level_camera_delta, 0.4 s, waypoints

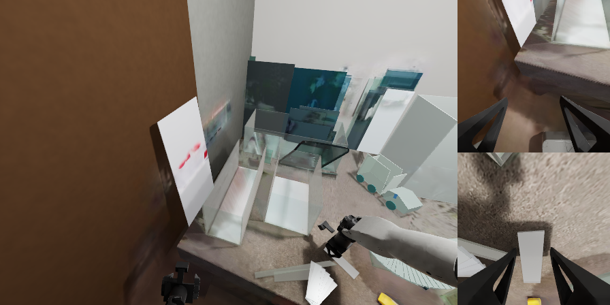R 490 887 400, 0 100 0, 85 0 53, 59. L -182 846 281, -5 63 77, 99 11 -3, 89. Base. Camera 908, 0 61 79, 100 0 0

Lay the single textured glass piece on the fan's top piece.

R499508502500500501499 L500500500500500500499 B500500500
